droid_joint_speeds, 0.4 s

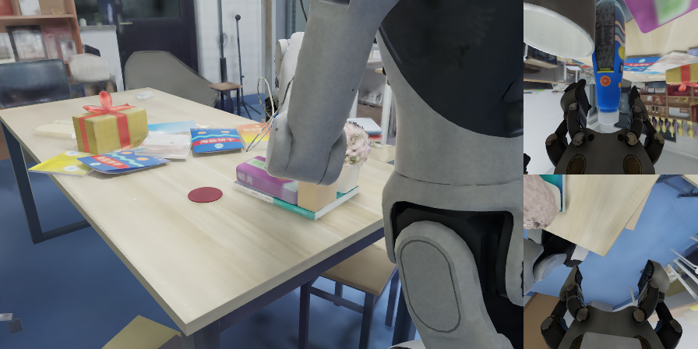R joints 34 -20 -27 -124 5 18 82, 319 -273 264, 3 0 -100, 58 -81 2, 104. L joints 69 -85 -54 -108 -98 -12 69, 453 1 180, 62 -32 -72, 45 89 -1, 72. Camera -379 675 466, 74 -54 -39, -59 -81 -1

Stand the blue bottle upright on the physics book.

[0.00, 0.00, 0.00, 0.00, 0.00, 0.00, 0.00, 0.14, 0.04, 0.17, -0.11, -0.54, -0.03, 0.01, 0.47, 0.40]
